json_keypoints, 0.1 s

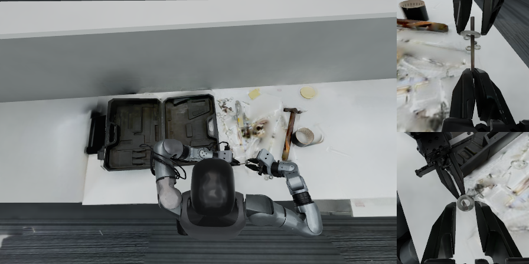R 177 -161 118, 27 76 -59, 84 -48 -24, 20. L 181 -119 81, -14 -93 -33, -99 14 1, 3. Camera -2 44 1022, 33 2 -94, 3 -100 -1
{"right": {"points": [145.4, -252.4, 188.5, 160.4, -151.1, 122.7, 194.2, -170.5, 112.9]}, "left": {"points": [197.0, -7.0, 120.9, 169.0, -117.4, 81.5, 192.0, -120.7, 81.2]}}

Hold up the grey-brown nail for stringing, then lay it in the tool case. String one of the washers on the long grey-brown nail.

{"right": {"points": [146.0, -249.2, 186.3, 153.3, -144.7, 121.6, 199.8, -170.9, 107.9]}, "left": {"points": [197.1, -7.0, 120.8, 170.6, -117.7, 81.5, 190.4, -120.5, 81.3]}}
